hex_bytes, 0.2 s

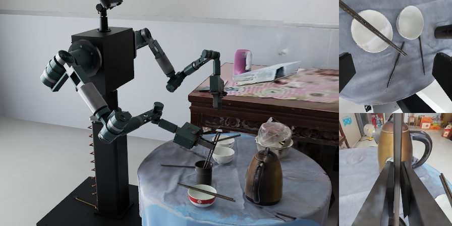R 184 723 1560, 89 30 -34, -35 -1 -94, 6. L 259 690 1989, 0 88 -48, -35 -45 -82, 80. Camera 929, 0 34 94, 100 0 0

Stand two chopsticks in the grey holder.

76E805828800800800FFF800800800800800800000
